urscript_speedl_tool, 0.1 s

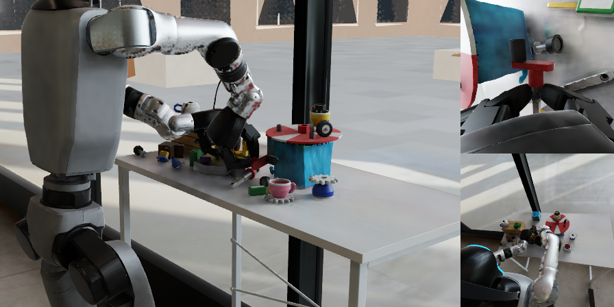R 45 328 1353, 61 75 23, -64 65 -40, 8, tips -24 72 122, -22 86 115, -53 38 50. L 3 329 1422, 56 79 -25, 79 -43 44, 20, tips 21 70 121, 22 94 123, 50 39 48. Camera 372, 0 22 97, 100 -1 0

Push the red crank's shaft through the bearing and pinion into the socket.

speedl(in_tool([-0.014, 0.000, -0.002, 0.00, 0.00, 0.00]), a=5) # right
rq_move(255) # right
set_thumb([0.000, 0.000, 0.000]) # right
set_index([0.000, 0.000, 0.000]) # right
set_middle([0.000, 0.000, 0.000]) # right
speedl(in_tool([0.000, 0.000, 0.000, 0.00, 0.00, 0.00]), a=5) # left
rq_move(255) # left
set_thumb([0.000, 0.000, 0.000]) # left
set_index([0.000, 0.000, 0.000]) # left
set_middle([0.000, 0.000, 0.000]) # left
